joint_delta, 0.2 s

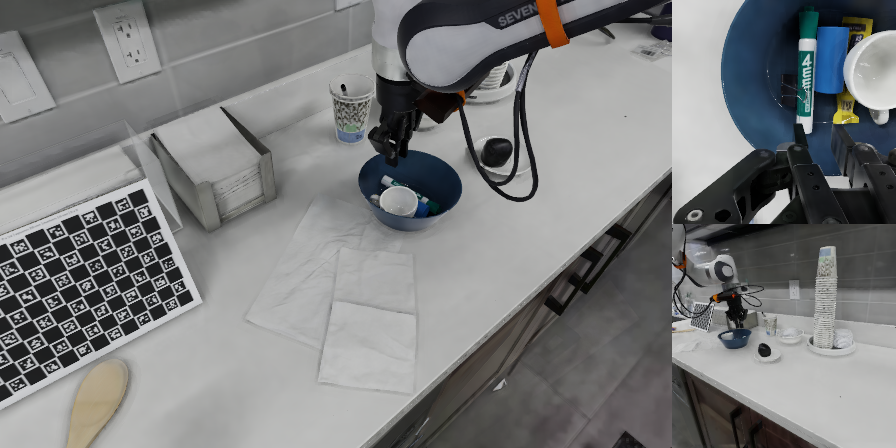R joints 8 29 7 -94 -11 122 7, 665 141 101, 1 -9 -100, -24 97 -9, 25. Camera 258 602 592, 52 -42 -74, -62 -78 1

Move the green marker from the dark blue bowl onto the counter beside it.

R506514494510488509511501
